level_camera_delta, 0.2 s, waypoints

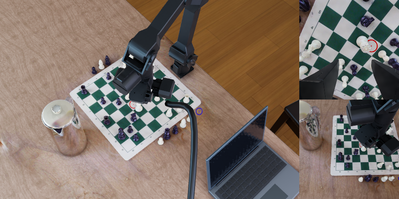R -14 998 612, 2 100 2, -96 1 28, 43. Camera 1099, 0 86 51, 100 0 0

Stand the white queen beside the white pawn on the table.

R479530500501500501500
